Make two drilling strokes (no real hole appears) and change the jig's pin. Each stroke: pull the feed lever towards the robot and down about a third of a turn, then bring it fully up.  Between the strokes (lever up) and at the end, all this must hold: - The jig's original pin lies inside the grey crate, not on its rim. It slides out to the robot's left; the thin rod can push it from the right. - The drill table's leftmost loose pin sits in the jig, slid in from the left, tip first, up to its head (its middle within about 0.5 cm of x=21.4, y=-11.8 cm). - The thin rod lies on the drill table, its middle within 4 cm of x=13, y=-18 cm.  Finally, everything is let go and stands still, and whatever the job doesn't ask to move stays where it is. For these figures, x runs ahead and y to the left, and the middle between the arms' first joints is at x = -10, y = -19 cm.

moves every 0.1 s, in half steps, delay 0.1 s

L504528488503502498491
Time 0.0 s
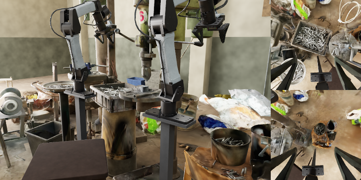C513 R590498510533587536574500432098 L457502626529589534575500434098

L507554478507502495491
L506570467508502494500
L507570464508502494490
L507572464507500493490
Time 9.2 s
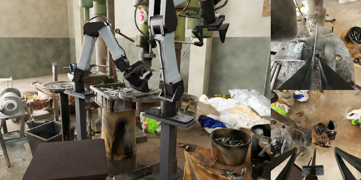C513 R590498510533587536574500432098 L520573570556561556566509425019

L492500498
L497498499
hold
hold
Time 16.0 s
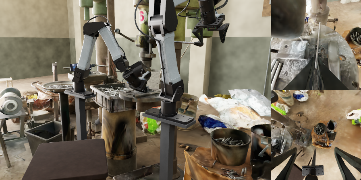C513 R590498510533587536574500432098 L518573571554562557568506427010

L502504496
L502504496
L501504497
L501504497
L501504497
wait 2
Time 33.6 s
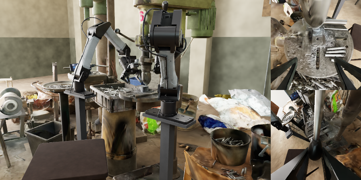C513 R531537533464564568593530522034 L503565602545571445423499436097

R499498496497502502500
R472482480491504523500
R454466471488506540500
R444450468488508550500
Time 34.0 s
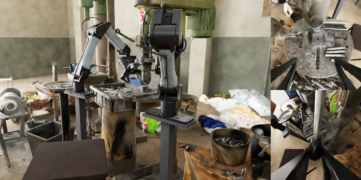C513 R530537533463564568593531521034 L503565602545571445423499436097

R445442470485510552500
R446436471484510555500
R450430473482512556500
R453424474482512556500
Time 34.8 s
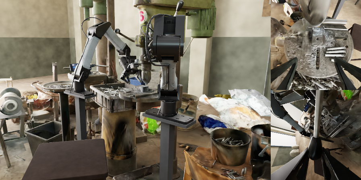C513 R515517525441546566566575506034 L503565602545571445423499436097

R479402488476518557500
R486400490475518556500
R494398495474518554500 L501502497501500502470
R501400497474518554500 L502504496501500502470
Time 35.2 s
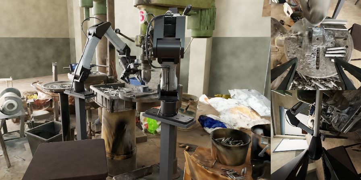C513 R512503523435536567543590493034 L503565602545571445423499436089

R506400501473518553500 L504508492500500500460
R512402504473518553500 L507510488500500500471
R518404509470520552500 L506514481498500501476
R524406510470520552500 L506518474496498505488
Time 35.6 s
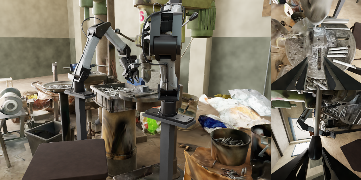C513 R513488523433527569517596479034 L504566602546571447423502437038

R532410515469520550500 L504522471495498506488
R536414517468518549500 L500524468493498507493
R541420521467518547500 L497526471493498507495
R545424523467518547500 L495528472491496508500
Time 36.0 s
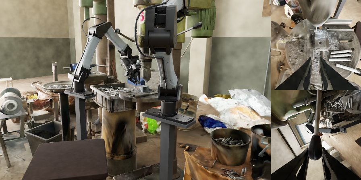C513 R518475526434522572491593464034 L507567600546571447422504438023

R547434523469516543500 L495530475492496510500
R545444523470514538500 L493530476492496510500
R540454519475512531500 L491528477492498510500
R526470514483508521500 L486526480492498510500
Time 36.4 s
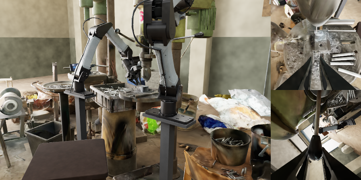C513 R525465530435520573470582451034 L509568598546571447422504437021

R522478511485508517500 L487522485493498507500
R523482513485508517500 L487520487495498506500
R523482513485506517500 L487518487495498506500
R523484513486506515500 L485518486493498507500
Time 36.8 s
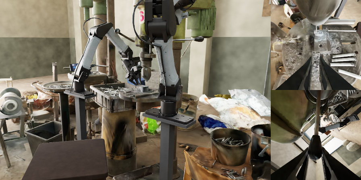C513 R528462532436519574462576447034 L508569597546571447422503437021

R521486512486506515500 L490514490495498506500
R521490512487506513500 L494508492
R521492512486506512500 L498504494
R521492512486506512500 L501500497
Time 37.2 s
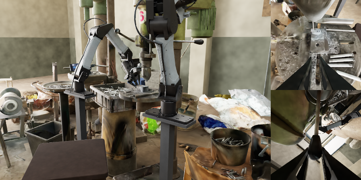C513 R531460533436519574457571444034 L507571596544571445423499436021

R517494510491504508500
R513498508493504507500
R509500506493504505500
R509500506493504505500
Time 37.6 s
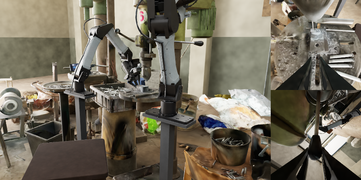C513 R532459534436519574455568443034 L507572596544571445423499436021

R509500506493504505500
R509500506493504505500
R506502505495504503500
R505502504
R505502504495502503500
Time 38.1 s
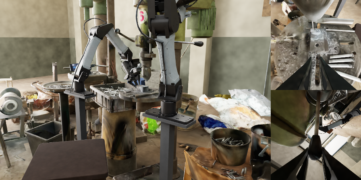C513 R533458534436520574454567442034 L507572596544571445423499436021

R502504503497502502525 L506500498
R498504501500502500525 L511502495503500501500
R497502499504500495513 L509502496
R497500495507498493500 L508504494502498503500
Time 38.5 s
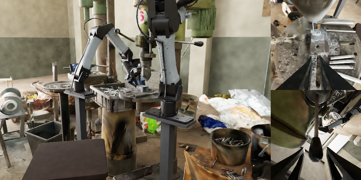C513 R534459535437520575450563440058 L508572595544571445422500437021

R494498492509498492500 L507506495503498505500
R493496493509498492500 L505506494503498505500
R493496493509498492500 L505504494503498505500
R494496495509498492500 L502502496
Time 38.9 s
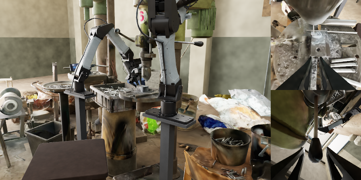C513 R534459535437521575450563440058 L509572594543572446423499437021

R495498496508496494500 L501500494
R497500499505498497500 L502500496
L502500496
L502498496
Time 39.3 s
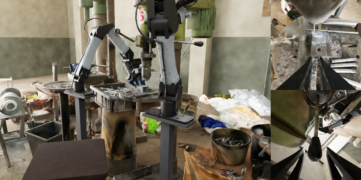C513 R533459535437520575452566442058 L509572594543573447423499436021

R496498498 L501500494
L502498496
L502498496
L502498496
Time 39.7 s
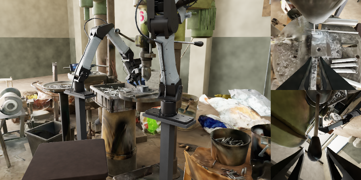C513 R533459534437520575452566442058 L509572594543573447423498436021

L502498496
L502498499500500500479
L500498500500500500479
L496496505499500498491
L492496510501500497491
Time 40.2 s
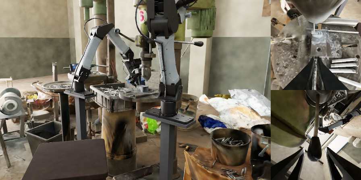C513 R533459534437520575452566442058 L509573594543574447423498436010

L480496524499500496491
L467496537
L454496556504500492491
L447496571507500488491
L440496575511502485491
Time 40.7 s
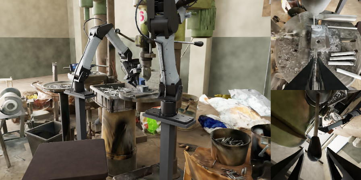C513 R533459534437520575452566442058 L505573599544574448424500435010

L438496576512504482491
L440492572509490489491
L443488568507476495491
L445486565503466501491
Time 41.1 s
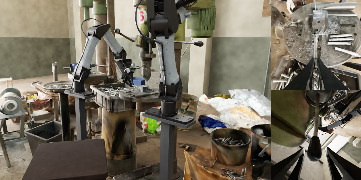C513 R533459534437520575452566442058 L496573610549573452427505432010

L445478569504458502491
L448480572503454505491
L445490569503450508491
L446502563500450510491
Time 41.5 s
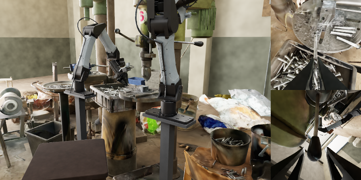C513 R533459534437520575452566442058 L488573619556574464441505419010

L446510559498448511491
L446518559498448511491
L446520559498446511491
L445524557496446512491
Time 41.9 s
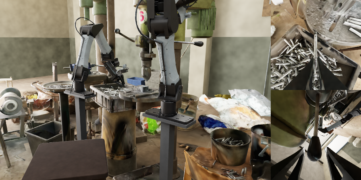C513 R533459534437520575452566442058 L482577627561576478463503407010

L446524556495444511491
L449528552495450511491
L452530543494456509491
L457530537494462509491
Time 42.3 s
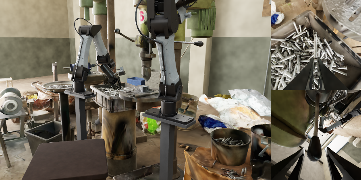C513 R533459534437520575452566442058 L476582635561579493486502401010

L464530525494472509491
L466532518493478507491
L470530516495482506491
L470528513496484505491
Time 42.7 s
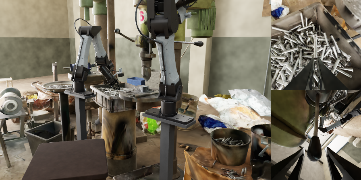C513 R533459534437520575452566442058 L473585638560580499498501400010

L472526512496486505491
L475524513496488505491
L473524514496488505491
L473524514498488504491
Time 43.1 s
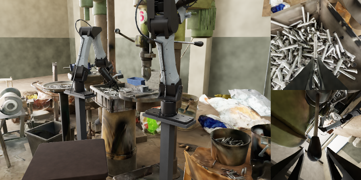C513 R533459534437520575452566442058 L472588638560580501502500400010

L475518513498490504491
L477514509498492504491
L480510509498494504491
L480508509499494503491
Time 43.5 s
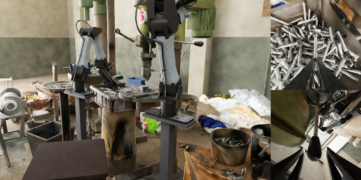C513 R533459534437520575452566442058 L471590639559581502504499400010

L480508509499494503491
L480506509499494503491
L485506506
L492504503
L496504501
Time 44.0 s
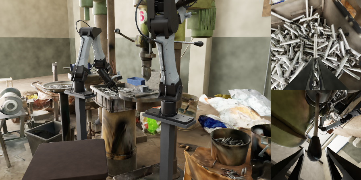C513 R533459534437520575452566442058 L470591640559581503506499400010

L496504501
hold
hold
hold
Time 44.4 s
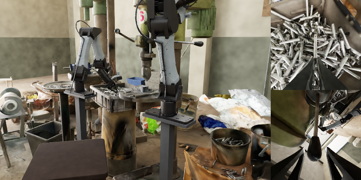C513 R533459534437520575452566442058 L469591640558581503507499400010

hold
L500500500501500502514
L500500500501500502513
L500500500500500500510
hold
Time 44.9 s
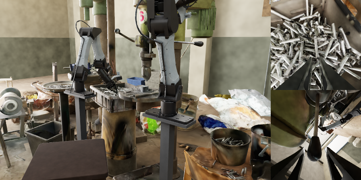C513 R533459534437520575452566442058 L469591640558581503507499400022

hold
hold
L499464496501496497500
L497430492501494494500
L503402466503488491500
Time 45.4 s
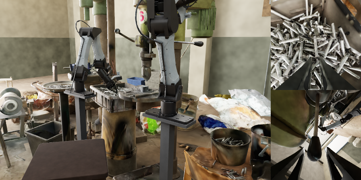C513 R533459534437520575452566442058 L468590639558582502507498400022

L515390451509482484500
L521414428506480484500
L528442420501482484500
L526462421497484488500
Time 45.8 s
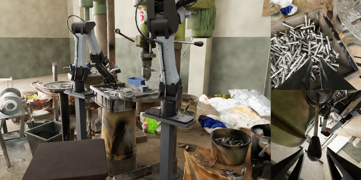C513 R533459534437520575452566442058 L469577630562578511514503401022

L525468423497482488500
L524466425499482488500
L522466426498480489500
L522468429498480489505
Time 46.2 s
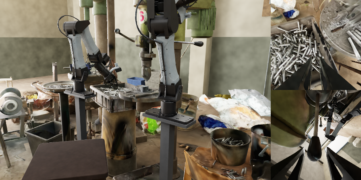C513 R533459534437520575452566442058 L472572615565574514519503402022

L520470430497478488505
L519472432497476488500
L517474437498476489500
L513478445496474491500
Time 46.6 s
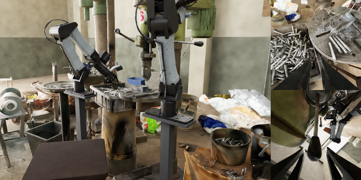C513 R533459534437520575452566442058 L476568601569570518523503403026

L507486457495474493500
L502492467497474495500
L500492483498478497500
L496504491498480497500
